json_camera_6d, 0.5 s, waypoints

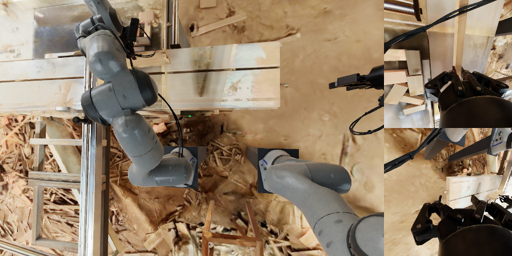R 549 -153 686, -30 4 95, -95 -2 -30, 88. L -322 -398 1012, 19 33 93, -4 94 -33, 18. Camera 1148, -18 -3 -98
{"right": {"position": [0.549, -0.153, 0.686], "rotation": [-0.007, 0.999, -0.039, -0.954, -0.018, -0.299], "gripper": 0.088}, "left": {"position": [-0.322, -0.398, 1.012], "rotation": [0.981, -0.026, -0.191, -0.039, 0.944, -0.328], "gripper": 0.018}}

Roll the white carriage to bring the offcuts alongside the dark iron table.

{"right": {"position": [0.549, -0.153, 0.686], "rotation": [-0.007, 0.999, -0.040, -0.954, -0.018, -0.299], "gripper": 0.087}, "left": {"position": [-0.305, -0.303, 1.018], "rotation": [0.981, -0.064, -0.182, -0.077, 0.734, -0.675], "gripper": 0.000}}
